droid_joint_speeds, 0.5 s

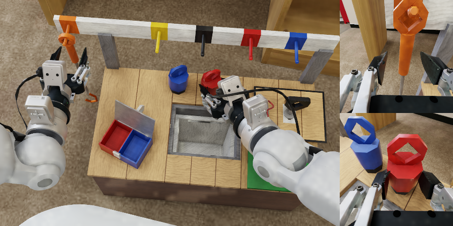R joints -5 50 -64 92 68 -4 19, 568 8 268, 68 53 -51, 62 -79 1, 44. L joints 161 31 -75 -107 -74 -45 -64, 543 323 336, 95 13 -28, 14 -99 -1, 57. Camera 90 -6 1184, 38 9 -92, 22 -97 0

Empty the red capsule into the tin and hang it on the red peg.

[0.05, -0.35, -0.25, 0.55, -0.76, 0.00, 0.13, 1.00, 0.00, -0.01, 0.00, -0.01, 0.01, 0.00, -0.01, 0.42]
